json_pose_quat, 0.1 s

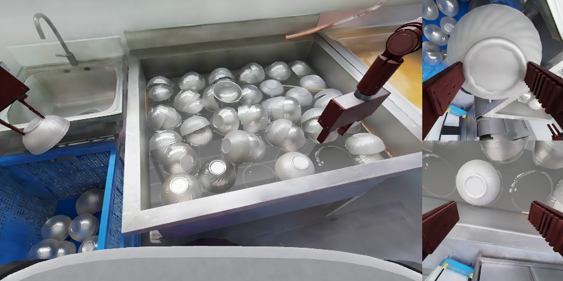R 460 -379 86, 0 0 -100, 40 -92 0, 76. L 481 565 113, -2 -34 -94, 79 -58 20, 63. Base. Camera 63 4 582, 60 0 -80, 0 -100 1
{"right": {"position": [0.460, -0.379, 0.086], "rotation": [0.000, -0.979, -0.202, 0.001], "gripper": 0.076}, "left": {"position": [0.481, 0.565, 0.113], "rotation": [0.153, 0.885, 0.431, -0.083], "gripper": 0.063}, "base": [0.000, 0.000, 0.000]}

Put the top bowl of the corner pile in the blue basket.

{"right": {"rotation": [-0.001, -0.979, -0.203, 0.001]}, "left": {"position": [0.436, 0.655, 0.110], "rotation": [0.143, 0.861, 0.482, -0.078], "gripper": 0.050}, "base": [0.000, 0.000, 0.001]}
